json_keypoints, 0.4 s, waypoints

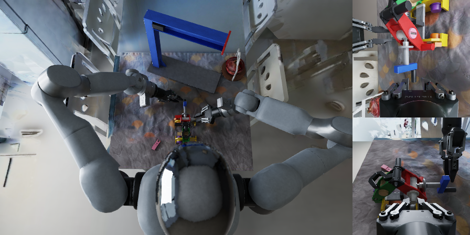R 346 -46 110, -2 69 -72, 100 2 -1, 17. L 449 28 100, 2 -70 -71, -3 71 -70, 30. Camera -8 28 1217, 31 1 -95, 2 -100 -1
{"right": {"points": [349.2, -128.7, 196.2, 328.1, -46.0, 109.9, 364.9, -45.3, 109.4]}, "left": {"points": [446.1, 111.8, 185.9, 448.0, 45.4, 82.9, 449.3, 9.9, 117.9]}}

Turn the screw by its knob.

{"right": {"points": [349.3, -128.8, 196.1, 336.6, -45.8, 109.8, 356.6, -45.4, 109.6]}, "left": {"points": [446.9, 102.9, 180.4, 449.0, 36.3, 77.5, 450.1, 0.7, 112.8]}}
